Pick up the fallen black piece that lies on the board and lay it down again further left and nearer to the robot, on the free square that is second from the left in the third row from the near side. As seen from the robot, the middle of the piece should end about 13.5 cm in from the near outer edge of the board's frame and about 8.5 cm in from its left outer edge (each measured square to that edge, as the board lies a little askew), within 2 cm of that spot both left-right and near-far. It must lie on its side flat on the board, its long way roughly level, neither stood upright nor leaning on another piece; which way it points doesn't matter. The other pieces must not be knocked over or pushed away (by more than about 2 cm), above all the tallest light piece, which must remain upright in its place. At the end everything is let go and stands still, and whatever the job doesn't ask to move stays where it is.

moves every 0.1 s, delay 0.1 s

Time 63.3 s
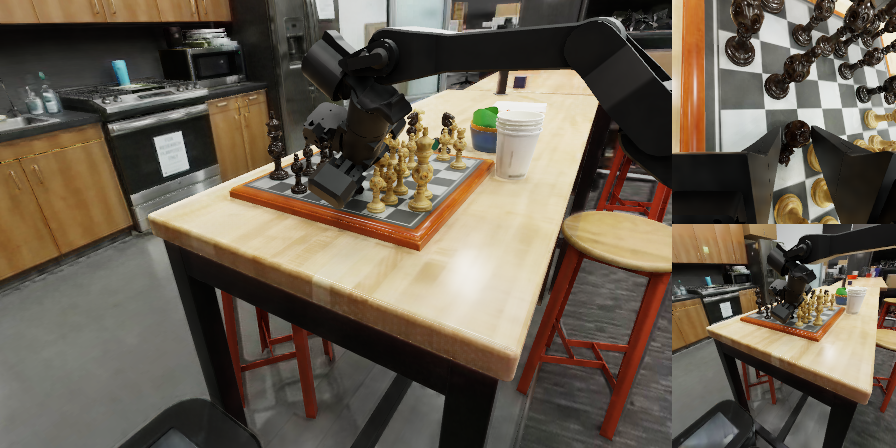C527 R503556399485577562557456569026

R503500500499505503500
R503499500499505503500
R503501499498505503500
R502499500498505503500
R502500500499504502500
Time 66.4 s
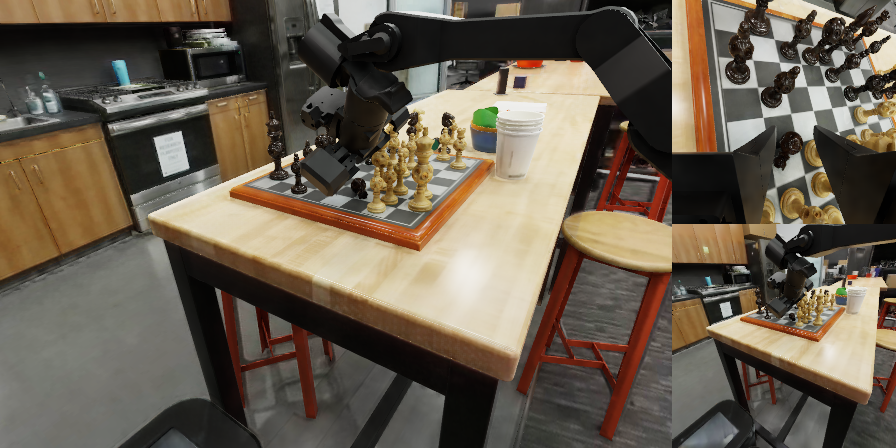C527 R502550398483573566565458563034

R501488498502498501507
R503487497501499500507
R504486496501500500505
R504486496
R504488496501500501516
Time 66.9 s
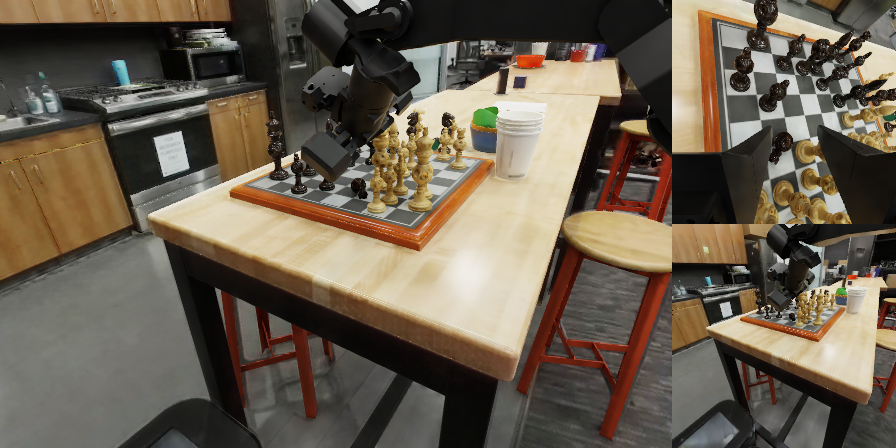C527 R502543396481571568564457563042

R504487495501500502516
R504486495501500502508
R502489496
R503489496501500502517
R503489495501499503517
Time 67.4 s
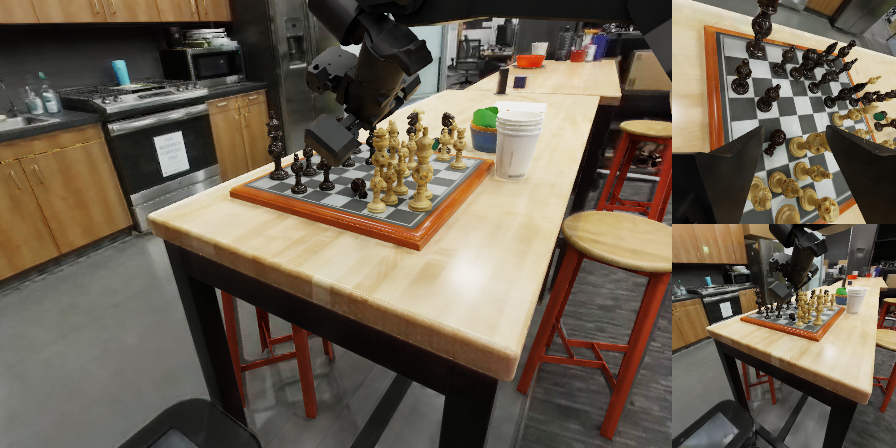C527 R504537394479570569565457563061

R503485494501499504509
R503486495501499503500
R503487495502498503511
R503487495502498503511
R503488495501498503507
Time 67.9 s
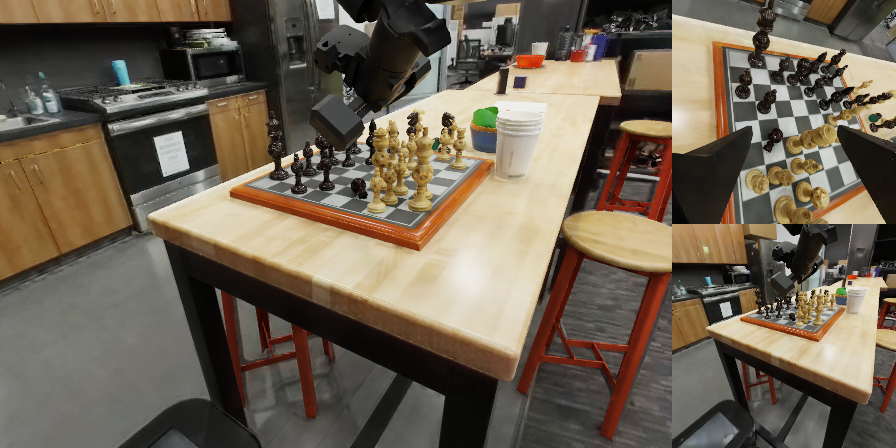C527 R505531392474567570566460563083

R502494497
hold
hold
hold
hold
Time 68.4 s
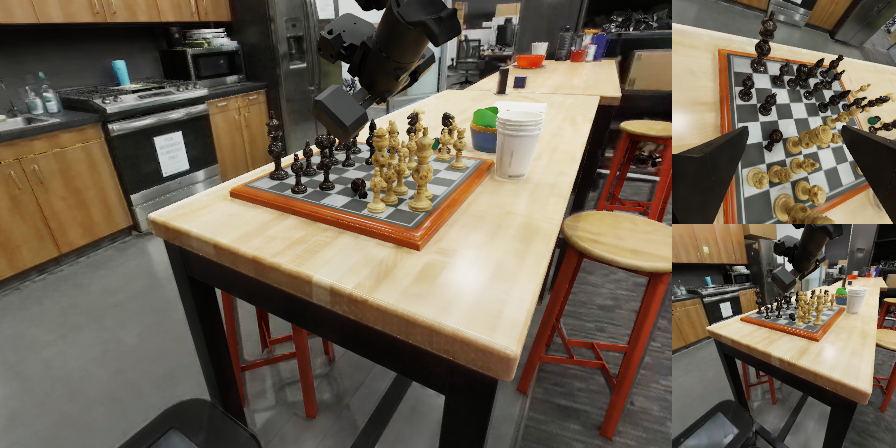C527 R506528390471566570566461564086

hold
hold
hold
hold
hold
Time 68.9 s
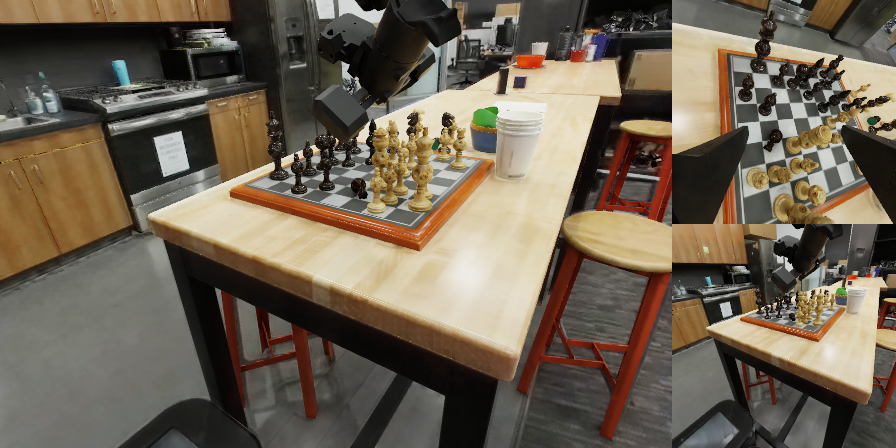C527 R506528391472566570566461564086

hold
hold
hold
hold
hold
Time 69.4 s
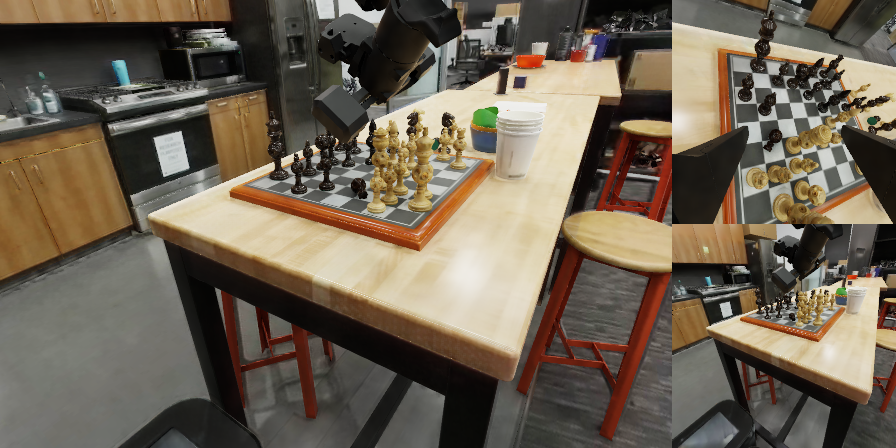C527 R506529391472566570566461564086

done
